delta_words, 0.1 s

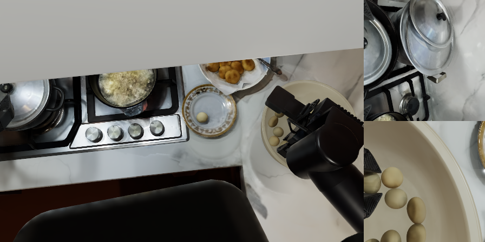R 284 853 112, -6 99 -8, 63 10 77, 28. L -398 615 195, 12 57 81, 99 0 -15, 103. Camera 874, 0 98 21, 100 0 0

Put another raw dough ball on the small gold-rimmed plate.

R up 5 close 2
